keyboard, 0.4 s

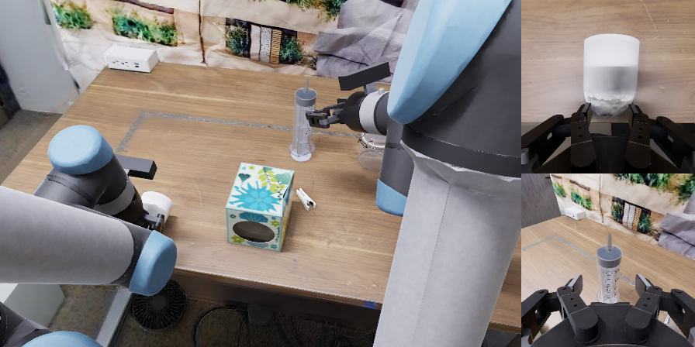R 133 524 718, -42 50 76, 87 -1 49, 72. L -239 662 504, 5 97 23, 98 1 -21, 45. Camera 713, 0 70 71, 100 1 0

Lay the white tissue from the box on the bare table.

R> x1 L> a14 f6 w12 x39
